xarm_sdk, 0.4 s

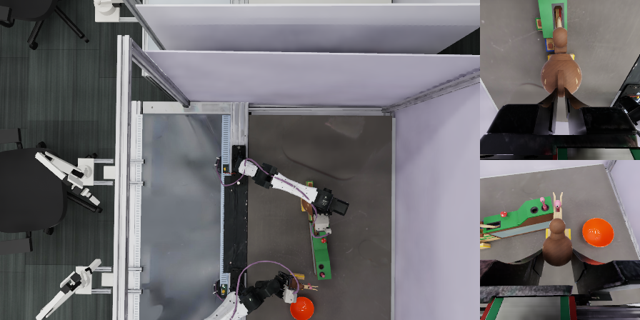R 250 -231 161, 89 -7 -46, -10 -99 -4, 54. L 360 135 186, 3 -37 -93, -100 -8 0, 13. Camera 56 289 2009, -3 2 -100, 100 1 -3
right.set_servo_cartesian([249.8, -230.9, 160.8, -175.0, -62.8, -10.1])
right.set_gripper_position(514)
left.set_servo_cartesian([359.8, 134.7, 186.4, -179.8, -21.8, -85.7])
left.set_gripper_position(123)

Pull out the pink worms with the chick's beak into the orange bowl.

right.set_servo_cartesian([227.8, -283.8, 132.3, -178.8, -61.4, -20.3])
right.set_gripper_position(121)
left.set_servo_cartesian([359.7, 134.7, 186.5, -179.8, -21.8, -85.7])
left.set_gripper_position(0)
